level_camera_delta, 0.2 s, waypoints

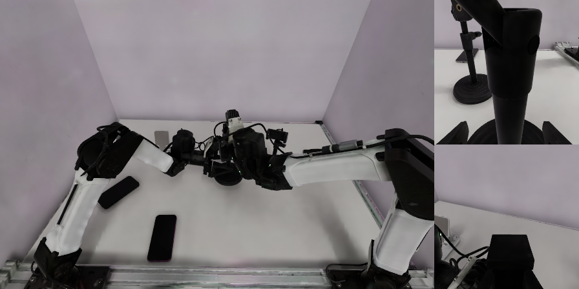R 39 423 529, -26 18 95, 96 -4 27, 25. L 49 555 537, 99 11 -8, -8 -2 -100, 69. Camera 661, 0 66 75, 100 -1 0

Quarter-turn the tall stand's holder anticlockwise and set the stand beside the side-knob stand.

R500493501502501502488 L500499499500501499501
